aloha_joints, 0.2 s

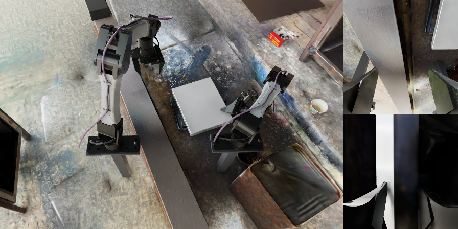R joints -39 181 93 -26 -73 -43, 304 -297 134, 51 82 -27, 12 -38 -92, 46. L joints -21 116 88 -58 -2 -34, 337 108 436, 7 1 -100, 24 -97 0, 80. Camera -387 54 1296, 50 -4 -86, -3 -100 3
[-0.358, 2.022, 1.534, -1.020, -0.038, -0.600, 0.92, -0.679, 3.161, 1.620, -0.457, -1.272, -0.751, 0.53]

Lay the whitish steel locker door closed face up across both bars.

[-0.358, 2.022, 1.534, -1.020, -0.038, -0.600, 0.92, -0.673, 3.173, 1.638, -0.499, -1.274, -0.763, 0.69]
